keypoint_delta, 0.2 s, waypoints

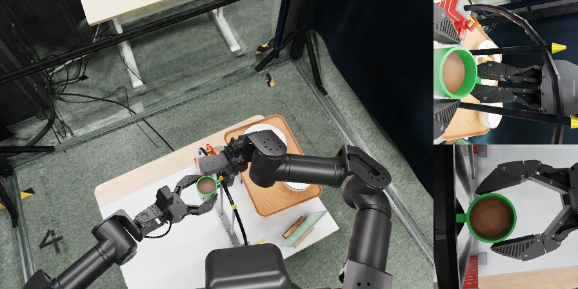R -5 1110 402, -24 97 -10, -42 0 91, 12. L -51 1108 384, 72 35 60, 64 0 -77, 80. Camera 1359, -2 90 44, 100 2 0

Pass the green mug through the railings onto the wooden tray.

R501499501495499510505499488 L499501498507499494492499509
